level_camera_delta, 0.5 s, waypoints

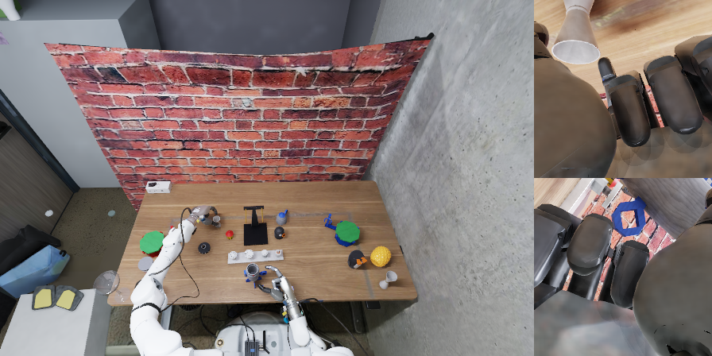R -24 1249 463, -93 17 34, -34 -1 -94, 76, tips -77 -121 230, -73 -214 229, -30 -139 134, -6 -137 139, 10 -146 127. L -293 1275 799, 34 94 8, -25 0 97, 55, tips -65 139 220, -65 205 220, -28 153 120, -7 157 116, 12 162 110. Camera 1339, -1 76 65, 100 1 0

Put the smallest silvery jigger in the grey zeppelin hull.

R500500500499500499502t500500500i500500500 L503501500499501501445t505509499i504490499m500500500
